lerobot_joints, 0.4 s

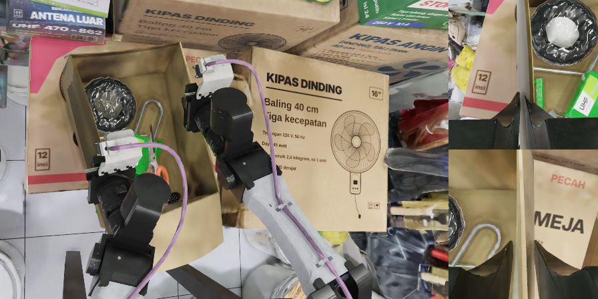R joints 25 112 77 -5 6 4, 473 17 79, 73 24 -65, 32 -95 1, 22. L joints -13 72 35 -3 -31 -13, 330 193 95, 76 34 -55, 32 -94 -15, 4. Camera 275 230 851, 12 -35 -93, 6 -93 36
{"right_j1.pos": 25.3, "right_j2.pos": 112.5, "right_j3.pos": 76.8, "right_j4.pos": -4.8, "right_j5.pos": 5.7, "right_j6.pos": 3.8, "right_grip.pos": 26, "left_j1.pos": -13.5, "left_j2.pos": 72.2, "left_j3.pos": 35.0, "left_j4.pos": -2.9, "left_j5.pos": -31.0, "left_j6.pos": -13.1, "left_grip.pos": 5}

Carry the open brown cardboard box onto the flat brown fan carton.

{"right_j1.pos": 25.4, "right_j2.pos": 112.1, "right_j3.pos": 78.5, "right_j4.pos": -7.4, "right_j5.pos": 4.8, "right_j6.pos": 3.6, "right_grip.pos": 0, "left_j1.pos": -13.3, "left_j2.pos": 70.9, "left_j3.pos": 37.9, "left_j4.pos": -6.8, "left_j5.pos": -32.2, "left_j6.pos": -12.0, "left_grip.pos": 0}
